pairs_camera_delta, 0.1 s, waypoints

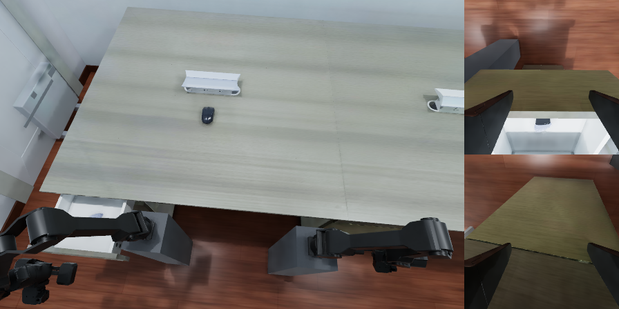R 574 356 1004, 24 8 97, -97 2 23, 86. L -592 389 847, 1 26 96, -100 -8 3, 86. Camera 925, 1 -46 -89

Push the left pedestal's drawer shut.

R: position x=+0 y=+0 z=+0 rotation rx=-0.2 ry=+0.0 rz=+0.3 | L: position x=-6 y=+28 z=+30 rotation rx=+6.4 ry=+0.5 rz=+0.8 grip=-1
